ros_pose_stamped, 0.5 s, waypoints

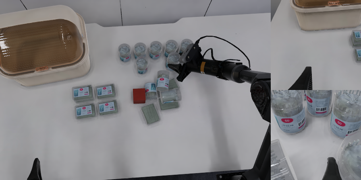R 490 -171 51, 51 65 -56, 79 -62 0, 50. L 111 325 286, 85 9 -53, 8 -100 -3, 99. Camera 85 28 845, 34 -3 -94, -9 -100 0
right_pose: {position: {x: 0.4895, y: -0.1714, z: 0.0509}, orientation: {x: -0.792, y: -0.388, z: -0.424, w: 0.205}}
right_gripper: {position: 0.0503}
left_pose: {position: {x: 0.1105, y: 0.3253, z: 0.2864}, orientation: {x: -0.873, y: -0.027, z: -0.486, w: 0.034}}
left_gripper: {position: 0.0994}

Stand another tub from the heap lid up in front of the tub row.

right_pose: {position: {x: 0.4820, y: -0.1684, z: 0.0503}, orientation: {x: -0.798, y: -0.383, z: -0.418, w: 0.206}}
right_gripper: {position: 0.0445}
left_pose: {position: {x: 0.1106, y: 0.3253, z: 0.2865}, orientation: {x: -0.873, y: -0.027, z: -0.486, w: 0.034}}
